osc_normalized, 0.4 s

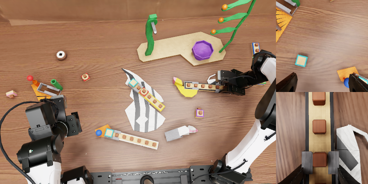R 356 -345 30, 9 45 -89, 99 -16 2, 38. L 216 282 181, 51 2 -86, 13 -99 5, 62. Camera 44 46 888, 34 -2 -94, -6 -100 0

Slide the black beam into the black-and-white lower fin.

[0.000, -0.001, 0.004, 0.000, 0.000, 0.000, 1.00, 0.005, -0.001, 0.000, 0.000, 0.000, 0.000, -0.28]
